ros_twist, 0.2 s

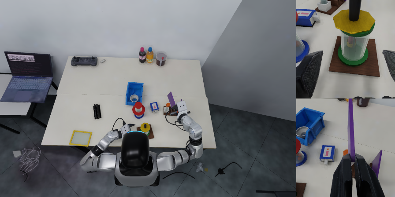R 328 -224 237, 83 26 -49, 31 -95 3, 5. L 221 20 85, 35 -86 -36, -93 -38 1, 78. Camera -102 -35 1129, 48 -2 -88, 0 -100 2

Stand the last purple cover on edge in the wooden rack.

right_twist: {linear: {x: 0.023, y: -0.059, z: -0.057}, angular: {x: -0.01, y: 0.36, z: -0.60}}
right_gripper: {position: 0.000}
left_twist: {linear: {x: 0.001, y: -0.003, z: -0.001}, angular: {x: 0.00, y: 0.00, z: 0.00}}
left_gripper: {position: 0.078}
